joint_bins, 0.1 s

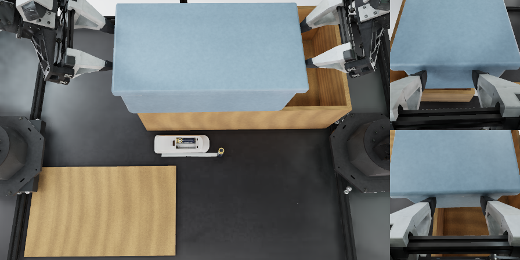R joints -58 -36 37 45 65 -68, 141 -219 306, 0 79 -61, 100 1 1, 63. L joints 36 -29 32 -38 44 51, 135 127 321, 7 -81 -58, -100 -5 -4, 63. Camera -159 -23 805, 28 1 -96, -1 -100 -1

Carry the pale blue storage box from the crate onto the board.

145 126 129 117 117 145 255 121 118 134 137 126 116 255
